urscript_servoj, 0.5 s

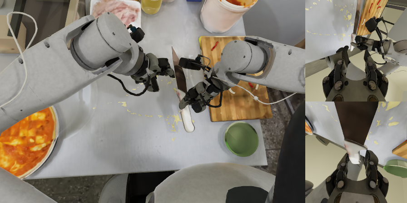R joints 17 -55 -20 -102 56 40 53, 314 -31 119, -28 39 -88, 10 -89 -44, 49. L joints -6 -34 -6 -111 -71 50 -37, 369 63 234, 0 -64 -77, 27 -74 62, 43. Camera 144 189 831, 25 -14 -96, -5 -99 13
servoj([0.2914, -0.9556, -0.3518, -1.7812, 0.9789, 0.6971, 0.9255]) # right
rq_move(151) # right
servoj([-0.1034, -0.5950, -0.1022, -1.9440, -1.2374, 0.8757, -0.6488]) # left
rq_move(164) # left

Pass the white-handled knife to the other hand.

servoj([0.2100, -0.6344, -0.2861, -1.8225, 1.1263, 0.5432, 0.8834]) # right
rq_move(243) # right
servoj([-0.1559, -0.6531, -0.0423, -2.1633, -1.2680, 0.8264, -0.3854]) # left
rq_move(166) # left
